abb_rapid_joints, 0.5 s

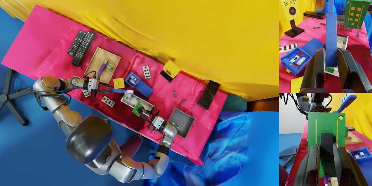R joints -34 -41 35 25 55 -28 83, 226 -54 138, -8 99 7, 100 8 -3, 16. L joints -67 94 -121 -9 -69 -62 -25, 217 130 141, 46 -87 -18, -88 -47 1, 16. Camera 184 -74 1131, 11 8 -99, 62 -78 0
T_ROB_R: MoveAbsJ [-34.1,-41.2,35.4,24.6,55.1,-28.4,83.1], vmax, fine, tool0;
T_ROB_R: g_MoveTo 15.7;
T_ROB_L: MoveAbsJ [-67.0,93.7,-121.5,-9.5,-68.6,-61.7,-25.4], vmax, fine, tool0;
T_ROB_L: g_MoveTo 15.7;

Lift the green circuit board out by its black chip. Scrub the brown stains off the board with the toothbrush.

T_ROB_R: MoveAbsJ [-34.4,-41.1,35.5,24.4,55.8,-28.6,83.2], vmax, fine, tool0;
T_ROB_R: g_MoveTo 0.0;
T_ROB_L: MoveAbsJ [-67.2,94.2,-121.5,-9.3,-70.1,-61.6,-27.1], vmax, fine, tool0;
T_ROB_L: g_MoveTo 0.0;
